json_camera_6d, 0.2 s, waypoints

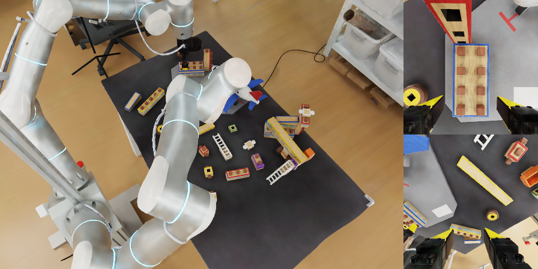R -49 -132 1307, -43 17 89, -41 84 -35, 45. L -85 -357 1571, 1 50 87, 6 87 -50, 77. Camera 1260, 0 -50 -87
{"right": {"position": [-0.049, -0.132, 1.307], "rotation": [0.806, 0.514, 0.294, -0.407, 0.842, -0.355], "gripper": 0.045}, "left": {"position": [-0.085, -0.357, 1.571], "rotation": [0.998, -0.054, 0.024, 0.059, 0.865, -0.498], "gripper": 0.077}}

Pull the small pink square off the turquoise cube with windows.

{"right": {"position": [-0.051, 0.001, 1.272], "rotation": [0.936, 0.307, 0.173, -0.222, 0.896, -0.385], "gripper": 0.047}, "left": {"position": [-0.085, -0.357, 1.570], "rotation": [0.998, -0.062, 0.020, 0.063, 0.865, -0.497], "gripper": 0.079}}
